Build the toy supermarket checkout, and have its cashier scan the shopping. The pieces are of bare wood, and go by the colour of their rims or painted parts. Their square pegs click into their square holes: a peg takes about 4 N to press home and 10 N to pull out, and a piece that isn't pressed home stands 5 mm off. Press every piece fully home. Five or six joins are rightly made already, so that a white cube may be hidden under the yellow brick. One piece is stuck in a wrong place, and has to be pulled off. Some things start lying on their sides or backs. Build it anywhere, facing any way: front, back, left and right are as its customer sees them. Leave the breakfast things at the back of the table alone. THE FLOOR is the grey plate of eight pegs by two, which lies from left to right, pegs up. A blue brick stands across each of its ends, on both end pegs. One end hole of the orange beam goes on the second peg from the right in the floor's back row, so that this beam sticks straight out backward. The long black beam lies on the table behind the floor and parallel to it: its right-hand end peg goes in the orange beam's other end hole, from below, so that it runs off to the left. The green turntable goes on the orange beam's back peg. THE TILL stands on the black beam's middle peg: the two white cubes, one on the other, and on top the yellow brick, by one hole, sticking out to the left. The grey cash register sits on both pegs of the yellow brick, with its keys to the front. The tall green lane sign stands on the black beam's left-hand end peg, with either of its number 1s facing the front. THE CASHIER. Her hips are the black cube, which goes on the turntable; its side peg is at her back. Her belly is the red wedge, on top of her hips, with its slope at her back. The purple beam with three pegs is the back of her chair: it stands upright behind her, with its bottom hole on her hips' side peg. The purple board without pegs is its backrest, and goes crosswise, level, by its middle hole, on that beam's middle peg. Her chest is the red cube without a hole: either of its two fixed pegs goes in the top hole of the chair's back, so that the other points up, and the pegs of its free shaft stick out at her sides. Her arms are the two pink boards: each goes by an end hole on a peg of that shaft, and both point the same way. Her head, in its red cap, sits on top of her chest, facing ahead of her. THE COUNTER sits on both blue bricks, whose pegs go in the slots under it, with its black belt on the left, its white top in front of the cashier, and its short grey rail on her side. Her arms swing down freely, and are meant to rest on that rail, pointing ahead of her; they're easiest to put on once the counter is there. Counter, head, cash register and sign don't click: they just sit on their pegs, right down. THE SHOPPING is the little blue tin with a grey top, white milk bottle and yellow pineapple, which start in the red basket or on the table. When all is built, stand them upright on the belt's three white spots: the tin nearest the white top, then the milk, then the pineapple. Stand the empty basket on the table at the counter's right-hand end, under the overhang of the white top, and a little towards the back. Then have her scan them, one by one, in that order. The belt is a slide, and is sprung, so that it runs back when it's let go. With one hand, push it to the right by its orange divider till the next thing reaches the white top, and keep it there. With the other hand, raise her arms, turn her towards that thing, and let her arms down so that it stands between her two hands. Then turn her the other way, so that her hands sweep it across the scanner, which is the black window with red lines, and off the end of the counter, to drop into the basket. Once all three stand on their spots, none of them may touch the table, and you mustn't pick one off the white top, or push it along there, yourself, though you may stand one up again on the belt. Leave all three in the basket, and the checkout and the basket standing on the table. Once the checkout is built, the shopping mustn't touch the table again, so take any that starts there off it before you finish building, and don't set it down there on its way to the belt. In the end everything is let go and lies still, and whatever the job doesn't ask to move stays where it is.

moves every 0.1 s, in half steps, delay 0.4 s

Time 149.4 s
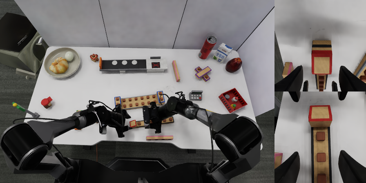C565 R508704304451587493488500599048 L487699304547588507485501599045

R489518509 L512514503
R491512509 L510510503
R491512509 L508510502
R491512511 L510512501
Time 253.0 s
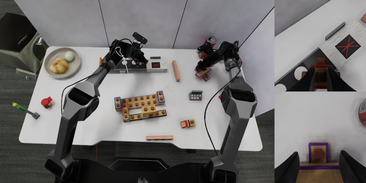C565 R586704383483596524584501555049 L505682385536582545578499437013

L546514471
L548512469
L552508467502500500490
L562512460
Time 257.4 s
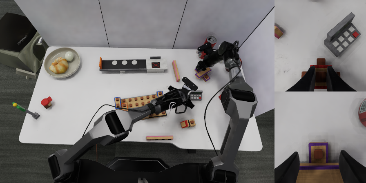C565 R586704383483596524584501555049 L557699337542581541572498430012

L492516502
L492512502
L492510502
L492508504
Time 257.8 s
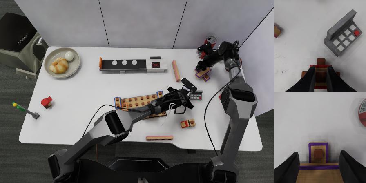C565 R586704383483596524584501555049 L558702337543580542571498430012

L492506504498498502516
L492506504500498502516
L492506504500498500511
L494506502
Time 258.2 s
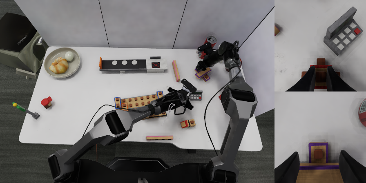C565 R586704383483596524584501555049 L557703336543580542571498430012

L496502502
L498496502
L496482494
L493470486500502500500
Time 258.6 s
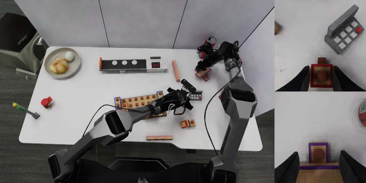C565 R586704383483596524584501555049 L557704337542580542571498430027

L485452477
L476440467
L459442458496512500506
L449446455492522500506
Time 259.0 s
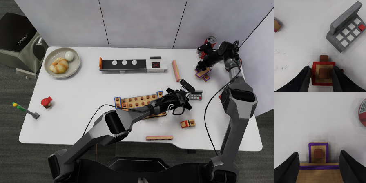C565 R586704383483596524584501555049 L556704336542581542572498430027

L449454459490526501500
L447458459490526499505
L441458459492526496505
L443460459494524494500
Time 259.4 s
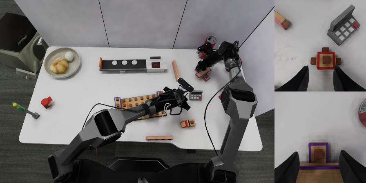C565 R586704383483596524584501555049 L550694332543581540570498428031

L445458457495524490506
L445458455497522490505
L445460457497522490500
L443462455499520488506
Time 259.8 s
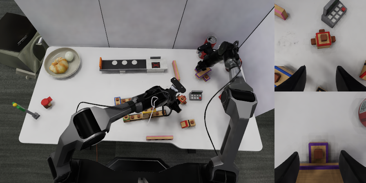C565 R586704383483596524584501555049 L541688327547583530560495421037

L441464455501518486506
L443466457503516486500
L441470457505514486505
L437472456507514486505
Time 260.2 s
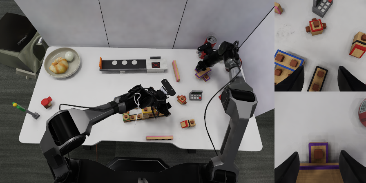C565 R586704383483596524584501555049 L530680319555581521548490413043

L437474458507512486500
L435480458509510485500
L435484460511508485500
L440488464511506487500
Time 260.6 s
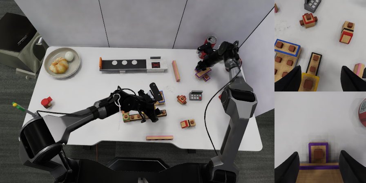C565 R586704383483596524584501555049 L519674312562577517539488409050

L458492474509504489500
L467496480507502492500
L469500482508502494500
L469502482506502494500
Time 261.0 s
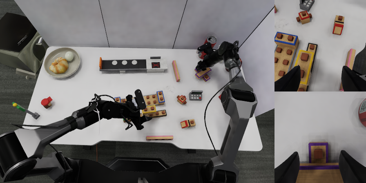C565 R586704383483596524584501555049 L507671305569571517533491406051

L475502483506500496500
L479502485504500496500
L483502489
L485502489502500496500
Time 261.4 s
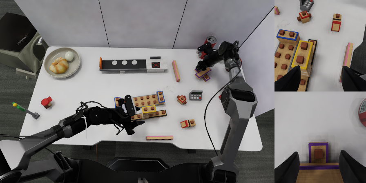C565 R586704383483596524584501555049 L500670301572567520531495405051

L487502489502500496500
L487500489504500496500
L489500491
L494500494
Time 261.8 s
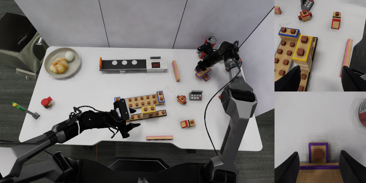C565 R586704383483596524584501555049 L496670299573565522531497405051

L498500496
hold
L500502496
L500502496
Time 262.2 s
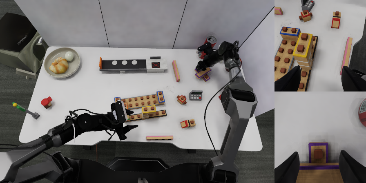C565 R586704383483596524584501555049 L494670298574563524531499405051

L502502496
hold
hold
hold
hold
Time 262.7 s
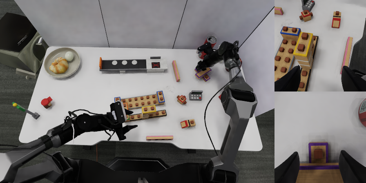C565 R586704383483596524584501555049 L494671298574563524532499405051

R496496500
R492492500
R494492500
R496492500
